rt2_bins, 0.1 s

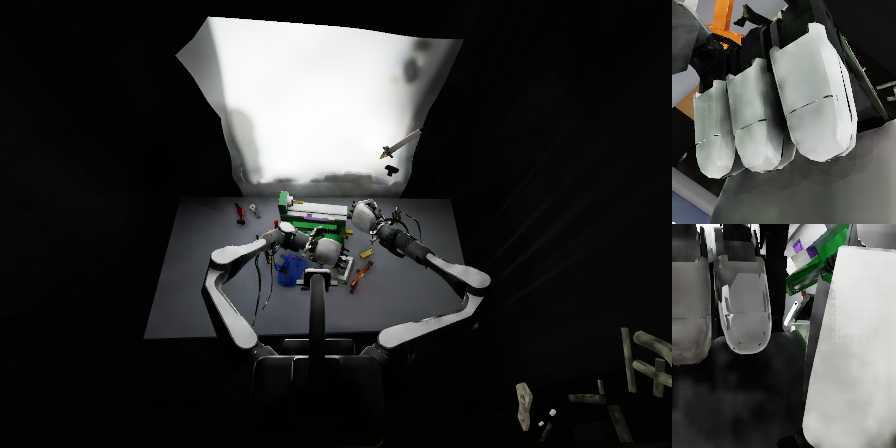R 532 -190 187, 48 -10 -87, -45 -88 -14, 32, tips 39 103 69, 43 46 74, 26 76 4, 40 74 -8, 53 73 -26. L 382 -45 57, -38 -10 -92, -34 -91 23, 42, tips 36 -107 72, 35 -39 75, 20 -73 12, 33 -72 -2, 47 -71 -16. Camera -172 -18 1301, 51 -3 -86, -1 -100 2

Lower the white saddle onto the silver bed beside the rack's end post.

0 128 128 128 128 128 128 155 128 128 128 128 128 128 128 128 128 128 128 128 128 128 128 130 127 127 128 128 128 148 128 128 128 128 128 128 128 128 128 128 128 128 128 128 128
